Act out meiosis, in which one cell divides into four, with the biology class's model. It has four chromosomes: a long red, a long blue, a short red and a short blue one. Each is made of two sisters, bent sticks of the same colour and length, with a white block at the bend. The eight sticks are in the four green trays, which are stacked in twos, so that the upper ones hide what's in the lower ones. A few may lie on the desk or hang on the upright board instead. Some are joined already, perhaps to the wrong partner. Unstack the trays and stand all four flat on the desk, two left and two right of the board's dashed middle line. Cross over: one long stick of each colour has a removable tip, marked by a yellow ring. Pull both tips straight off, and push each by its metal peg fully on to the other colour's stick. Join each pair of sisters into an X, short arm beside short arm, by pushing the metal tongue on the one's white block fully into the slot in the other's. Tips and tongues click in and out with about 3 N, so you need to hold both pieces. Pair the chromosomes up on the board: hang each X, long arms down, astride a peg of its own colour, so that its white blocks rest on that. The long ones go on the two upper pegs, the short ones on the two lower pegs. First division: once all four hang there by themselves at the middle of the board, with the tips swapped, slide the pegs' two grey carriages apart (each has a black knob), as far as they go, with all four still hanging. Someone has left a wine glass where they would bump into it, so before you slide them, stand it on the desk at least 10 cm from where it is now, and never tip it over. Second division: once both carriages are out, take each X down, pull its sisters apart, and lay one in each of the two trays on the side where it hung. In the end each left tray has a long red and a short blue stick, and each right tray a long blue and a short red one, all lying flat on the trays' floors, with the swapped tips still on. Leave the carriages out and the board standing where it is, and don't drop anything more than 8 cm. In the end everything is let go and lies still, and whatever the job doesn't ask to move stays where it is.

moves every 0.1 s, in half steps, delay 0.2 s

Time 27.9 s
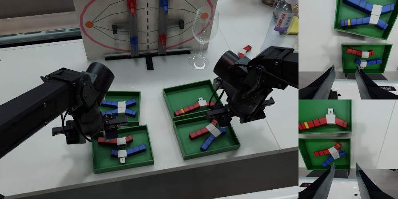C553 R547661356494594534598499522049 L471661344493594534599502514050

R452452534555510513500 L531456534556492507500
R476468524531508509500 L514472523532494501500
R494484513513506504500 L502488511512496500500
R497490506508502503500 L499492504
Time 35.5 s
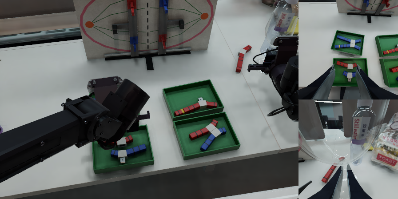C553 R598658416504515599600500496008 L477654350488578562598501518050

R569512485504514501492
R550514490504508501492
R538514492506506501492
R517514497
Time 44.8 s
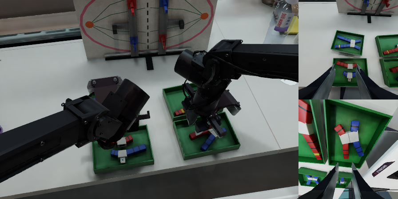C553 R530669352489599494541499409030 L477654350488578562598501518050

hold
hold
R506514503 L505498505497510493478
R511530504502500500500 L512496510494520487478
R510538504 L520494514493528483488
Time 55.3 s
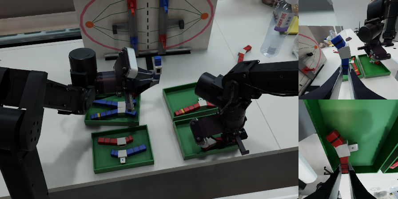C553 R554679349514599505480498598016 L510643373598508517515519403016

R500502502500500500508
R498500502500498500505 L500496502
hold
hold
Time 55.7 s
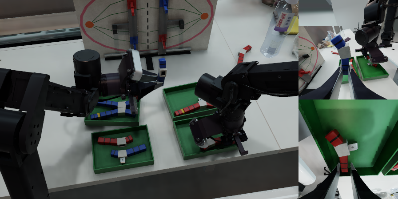C553 R554679349514599505480498598024 L510643373598508518516519403016

hold
hold
hold
R496466501499502504500
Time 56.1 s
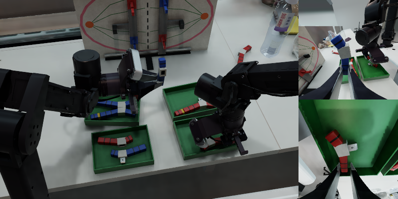C553 R554679349514599505480498598023 L510643373598508519517520403016

R493430503499504508500
R473418516497516544506
R455426527491528576506
R430430539489528602500
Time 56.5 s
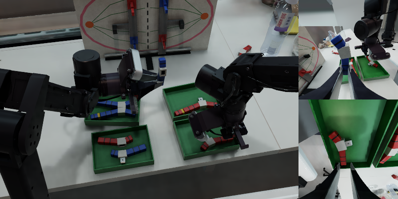C553 R551669351504600505484496599025 L510643373598508519517520403016

R415432544491522614500
R408428549496508617500
R408420551502498618500
R410414552509482611500
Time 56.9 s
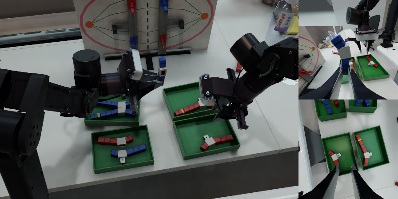C553 R539658360442581504504498600029 L510643373598508519517520403016

R412410552514472606500
R423416546519464589500
R435418538524460573500
R459438524521468546500
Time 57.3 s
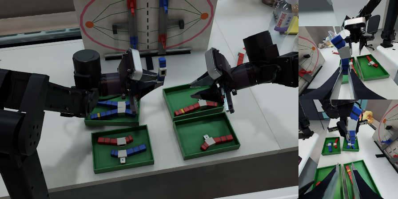C553 R523646370405530497494492600029 L510643373598508519517520403016

R478456510516480527500
R492476499506490513500
R497488495503494507500
R501492496
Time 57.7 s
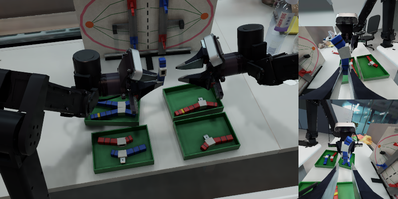C553 R517638374401510486485481597029 L510643373598508519517520403016

R501496496
R501494496
R501494496
R500496498
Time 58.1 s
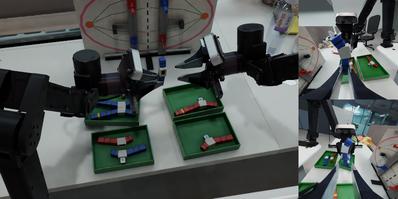C553 R517638374402510485484480597029 L510643373598508519517520403016

R500496498
hold
hold
hold
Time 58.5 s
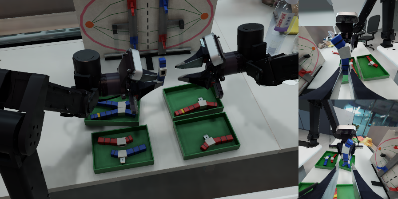C553 R517637374402509485483480596029 L510643373598508519517520403016

R480500497
R461500493498500502500
R454502496
R459502501
R465500502
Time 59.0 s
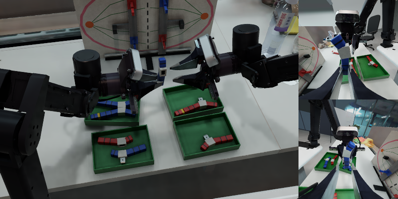C553 R512637372402508483481481596029 L510643373598508519517520403016

R465500500
R479502503
R491502507
R497502508
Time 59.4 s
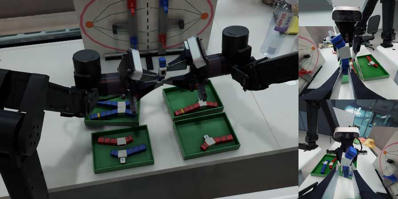C553 R506637371402508483481481596029 L510643373598508519517520403016

R499502508
R499504506500504500471
R499504506500504500471
R499502504500502500484
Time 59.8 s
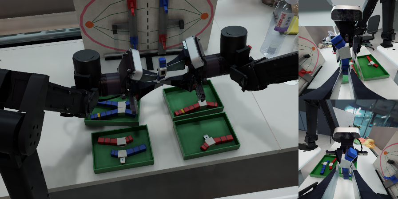C553 R506637371402508484482481597016 L510643373598508519517520403016

R500502502500502500484
R500502502500502500484
hold
hold
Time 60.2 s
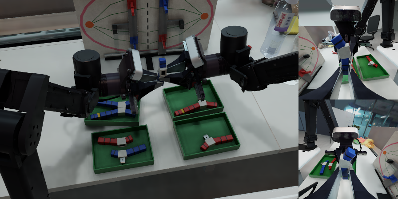C553 R506637371402508484483481597016 L510643373598508519517520403016

hold
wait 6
L500500502500500500514
L500500502500500500514
L500500500500500500511
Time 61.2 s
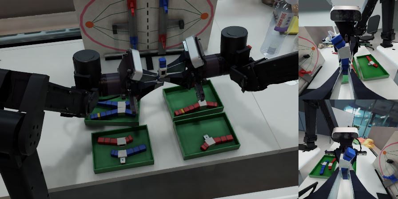C553 R506637372402508485483481597016 L510643373598508519517520404017

R501496492500494502490
R501496492500494502490
R501496494
R501496496
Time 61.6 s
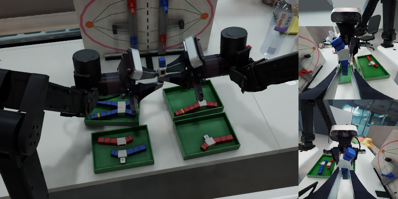C553 R506638372401508486484481597016 L510643374598508520518520404028

hold
hold
L467502490498500500500
L434502485494500499500
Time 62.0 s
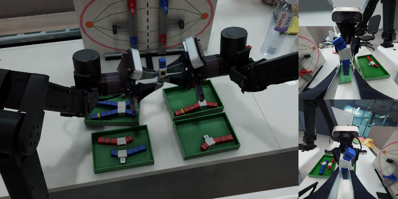C553 R506638372402508484483481597016 L509643373598508520518519404028

R540500525500512500490 L437506479464494498500
R581500548500524500490 L460514473436488497500
R573498545500520500490 L485524469403480496500
R539494521502510500490 L493532472385472497500
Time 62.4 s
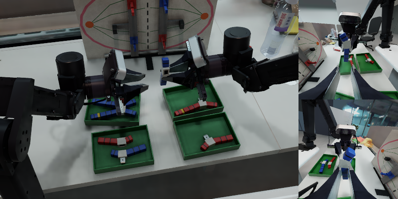C553 R513638376401508492491482598016 L500643370597511522522502402028

R512496502 L496534473377464497500
R504498499 L497536469377462497500
L497536469380456500500
L495538469382454502500
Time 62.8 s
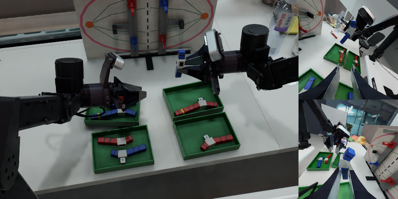C553 R518637379400508496495481598016 L499648365592528528539439431028

L495534471388448505500
L493532470391444508500
L495532469397440511500
L493534468400438513500
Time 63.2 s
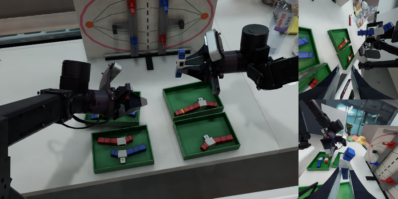C553 R518637379400508496495481598016 L498653359582550527553415500028

L491534468406432516500
L489532468411428519500
L490532466419426523500
L490532466424424528500
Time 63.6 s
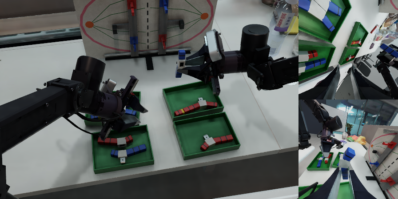C553 R518637379400508496495481598016 L497659353563575521544444571028

L488536465432420531500
L486534465437418534500
L486532465447416538500
L486532465454416541500
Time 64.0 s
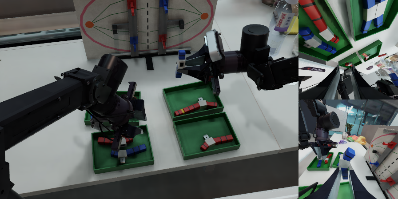C553 R518637379400508496495481598016 L497664348542590513514479597028

L485526469467430537500
L484522475477444530500
L486512485486466520500
L488506490492484511500
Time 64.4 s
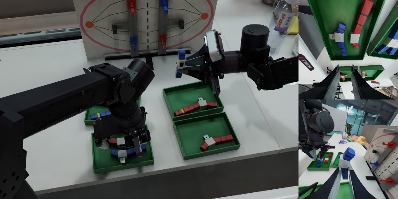C553 R518637379400508496495481598016 L496668343518598506474499597028

L491504494495494505500
L493504495495498505500
L493504495497498506500
L493502495
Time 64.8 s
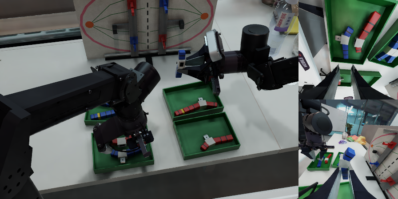C553 R518637379400508496495481598016 L495668342514599505468500595028

L495502495
L496502497
hold
hold
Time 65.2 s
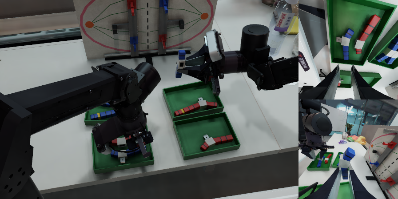C553 R518637379400508496495481598016 L494669342513599504467500595028

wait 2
L502518500
L502538500500498498500
L504546501
L503540505
L503534505
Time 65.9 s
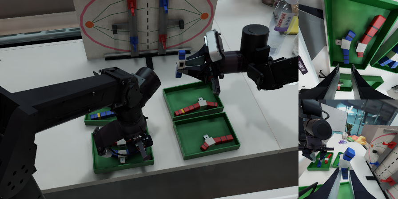C553 R518637379400508496495481598016 L494674341512599504467500594028

L504532503
L502520502
L502508502
L502502502500500498472
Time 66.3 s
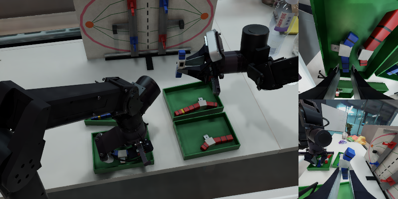C553 R518637379400508496495481598016 L494680342512599504467500594028

L502502502500500498472
L500502500500500498486
L502502500500500498486
L502502500500500498486
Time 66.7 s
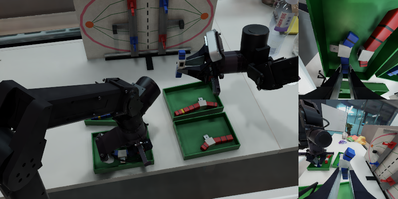C553 R518637379400508496495481598016 L495680342512599505466500594016

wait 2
R460500475500490498490 L502468500500502498490
R420498448500478498490 L502434500501506496490
R425498453502480498490 L506428503509530483490
R457504476500490498490 L506444501515552474490
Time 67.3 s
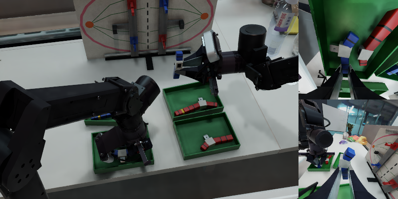C553 R511636374401508489488480597016 L495675343514599505467500594016

R486506500 L508460503526570468490
R493504503 L515464509537580462490
R495504503 L518464511549584462490
R497504504 L520464514559584463490
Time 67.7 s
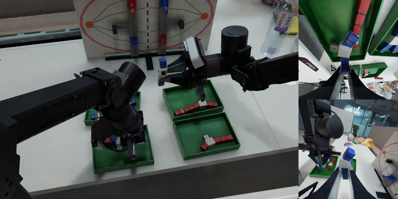C553 R506637371402509485483480597016 L496667343536593509502490599016

R497504504 L520460514569582465490
R498502502 L520460516575582466490
L520458516582578471490
L520456516590576473490
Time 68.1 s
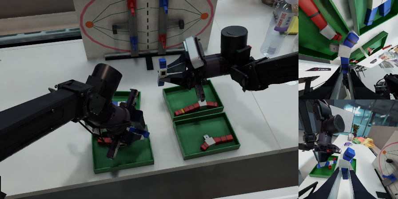C553 R506637371402509485483480597016 L498662345562577516541451577016

L518454515597572476490
L518454515601568477490
L518452513609564480490
L518450513613560483490
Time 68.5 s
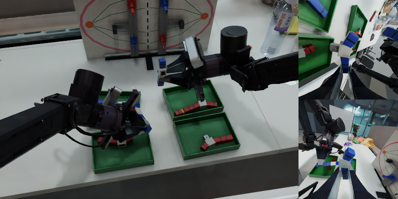C553 R506637371402509485483480597016 L500657347580556521553417519016

L516452513616556485490
L514452513620552486490
L514454511622548486490
L517454509624544489490
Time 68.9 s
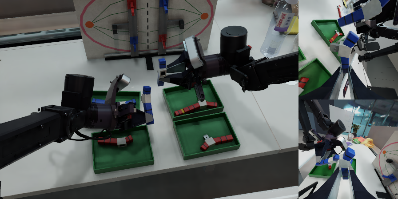C553 R506637371402509485483480597016 L503650349592534521539425446016

L531462509599532491490
L543468509572522494490
L547478512539512497490
L542484517519506497490
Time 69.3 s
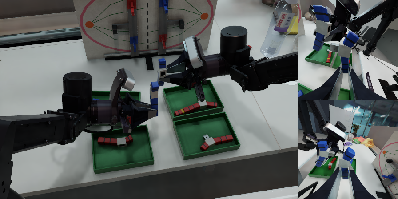C553 R506637371402509485483480597016 L508646351597517515520468407016

L523488522511500498490
L506488521506500499490
L501488518
L500492512
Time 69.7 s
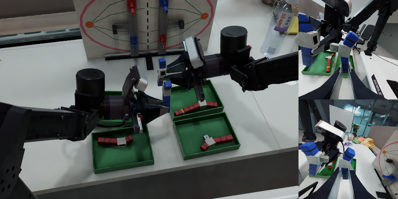C553 R506637371402509485483480597016 L513645354598516514517474405016

L501494504
L502492502
L502490502
L502490502
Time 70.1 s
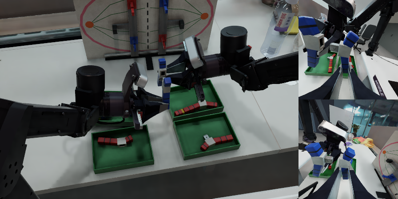C553 R506637371402509485483480597016 L513645355598516514518474405016

L502490500
L500494500
L500496500
L500496500
hold
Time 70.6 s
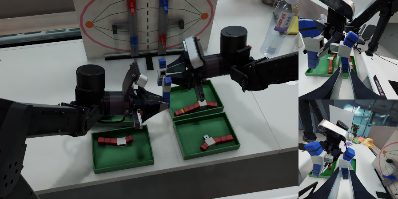C553 R506637371402509485483480597016 L513644355598516514517475405016

hold
L501498506502500498490
L500500512504500499490
L498504514
L498504514502502498490
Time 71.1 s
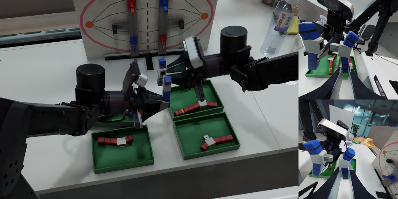C553 R506637371402509485483480597016 L513644356598515514517477404016

L498504514
L498502512
L498502512
L498502512
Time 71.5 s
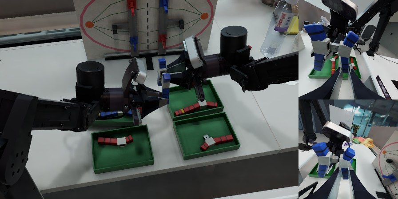C553 R506637371402509485483480597016 L512644359598514513516478404016

L498502512
L497502516
L497502520
R499502496 L496502522
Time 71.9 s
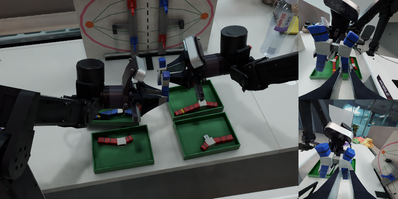C553 R506637372401509486485480597016 L513644360598513511514478403016

R499502494 L496502524
R497502491 L496502526500494502490
R498502489 L494502523500492502490
R497502491 L497502518502492502490
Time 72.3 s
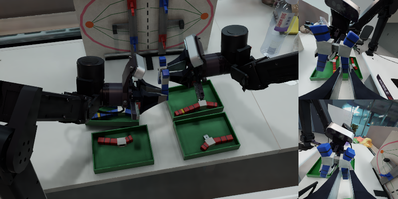C553 R506637373401509487485479597016 L512644362599513509512477403016

L498502510500494502490
L498502510500494502490
L498502512500494502490
L498502512500494502490
L498502510
L498500510
L501500508
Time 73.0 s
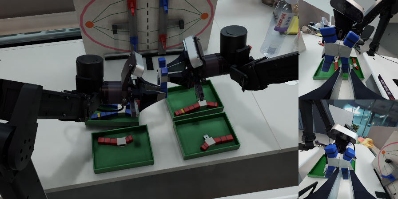C553 R506637372401509486484480597016 L512644363599513511513478403016

L499500506
R501500496 L499500506
R499500496 L499500506
R499500496 L500500500
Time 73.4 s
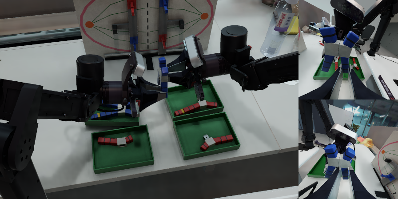C553 R506637372401509486484480597016 L512644364598513511514477404016

R499500496 L499500494
R499500496 L499500494502498500514
R499498496 L499500494502500500514
L501500494502500500511
R503498507 L502498490
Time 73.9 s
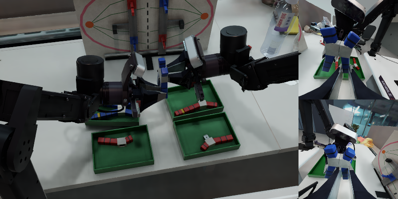C553 R505637371402509484482481596016 L512645364598514514517478404028

R503498507 L502500490
R503498507 L500500488
R503498507 L500500488
R501498506 L502500490
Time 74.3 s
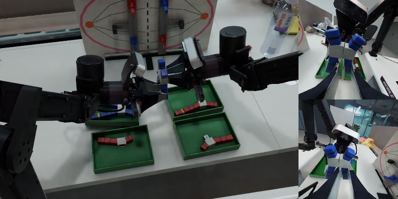C553 R505637371402509483482481596016 L512644364598514515518478404029

R501498508 L501500492
R501498508 L466500486
R501498508 L430500480
R499498506 L446502483
